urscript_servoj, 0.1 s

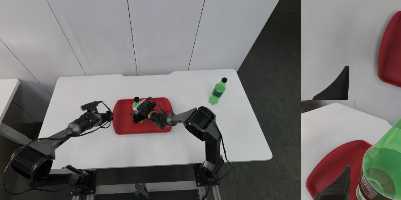R joints 44 111 -49 6 -29 -8, 356 24 132, 64 59 -49, 68 -73 1, 87. L joints -28 80 -41 29 37 -67, 286 231 159, 44 10 -89, 30 -95 4, 98. Camera -145 -34 987, 55 -2 -84, -7 -100 -2
servoj([0.7619, 1.9439, -0.8555, 0.1045, -0.5071, -0.1324]) # right
rq_move(30) # right
servoj([-0.4851, 1.4029, -0.7129, 0.5140, 0.6492, -1.1659]) # left
rq_move(4) # left

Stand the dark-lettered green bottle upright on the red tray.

servoj([0.7620, 1.8490, -0.7537, 0.1108, -0.5038, -0.1350]) # right
rq_move(2) # right
rq_move(2) # left
